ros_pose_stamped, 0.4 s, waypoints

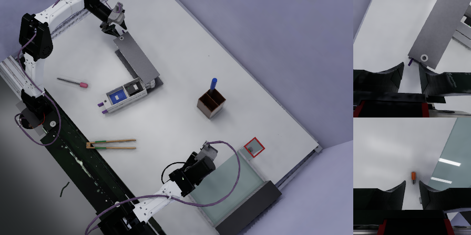R 318 -317 42, 48 12 -87, 23 -97 -1, 37. L 466 307 103, 30 -75 -59, -93 -37 0, 43. Camera 199 -348 1356, 15 18 -97, 75 -66 0
right_pose: {position: {x: 0.3183, y: -0.3173, z: 0.0419}, orientation: {x: -0.960, y: -0.110, z: -0.254, w: 0.034}}
right_gripper: {position: 0.0373}
left_pose: {position: {x: 0.4665, y: 0.3075, z: 0.1027}, orientation: {x: 0.738, y: -0.502, z: 0.373, w: 0.254}}
left_gripper: {position: 0.0425}

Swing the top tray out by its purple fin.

right_pose: {position: {x: 0.3294, y: -0.3152, z: 0.0558}, orientation: {x: -0.946, y: -0.126, z: -0.295, w: 0.042}}
right_gripper: {position: 0.0370}
left_pose: {position: {x: 0.4665, y: 0.3075, z: 0.1029}, orientation: {x: 0.738, y: -0.505, z: 0.369, w: 0.254}}
left_gripper: {position: 0.0432}
